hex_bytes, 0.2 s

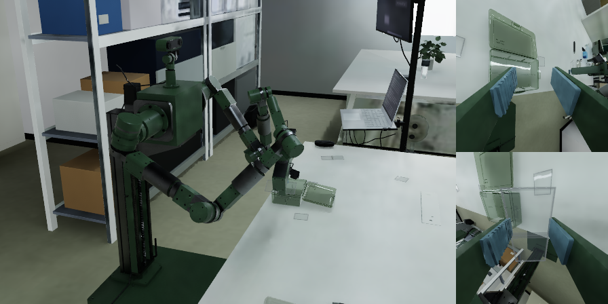R 196 687 1532, 11 86 50, -24 51 -82, 48. L 243 647 1776, 25 70 -67, -23 -63 -74, 45. Base. Camera 822, 0 34 94, 100 0 0

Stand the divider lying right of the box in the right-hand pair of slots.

82E5CB91A8FE8078058F87EB86180A7998267C492A800800800
